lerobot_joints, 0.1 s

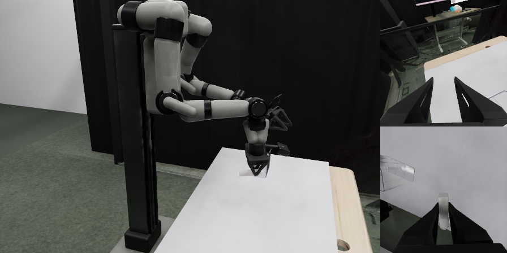R joints 3 12 -17 -102 -2 88 -22, 424 -103 105, 0 23 -97, 32 -92 -22, 20. L joints 28 25 1 -116 1 11 -15, 513 197 183, 88 -27 -39, -35 -93 -13, 45. Torso joints 684. Base. Camera 522 -1132 644, -30 89 -34, 95 32 0
{"right_j1.pos": 3.2, "right_j2.pos": 11.6, "right_j3.pos": -17.3, "right_j4.pos": -102.0, "right_j5.pos": -1.8, "right_j6.pos": 88.4, "right_j7.pos": -22.3, "right_grip.pos": 22, "left_j1.pos": 27.8, "left_j2.pos": 25.2, "left_j3.pos": 0.7, "left_j4.pos": -115.6, "left_j5.pos": 0.9, "left_j6.pos": 11.0, "left_j7.pos": -15.5, "left_grip.pos": 50, "t1.pos": 683.8, "forward.pos": 0.0, "left.pos": 0.0, "turn_left.pos": 0.0}

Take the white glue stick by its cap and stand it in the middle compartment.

{"right_j1.pos": 2.9, "right_j2.pos": 8.4, "right_j3.pos": -12.7, "right_j4.pos": -99.9, "right_j5.pos": 5.3, "right_j6.pos": 89.1, "right_j7.pos": -15.9, "right_grip.pos": 18, "left_j1.pos": 28.7, "left_j2.pos": 25.0, "left_j3.pos": -2.2, "left_j4.pos": -115.6, "left_j5.pos": -3.6, "left_j6.pos": 6.9, "left_j7.pos": -12.6, "left_grip.pos": 50, "t1.pos": 683.8, "forward.pos": 0.0, "left.pos": 0.0, "turn_left.pos": 0.0}
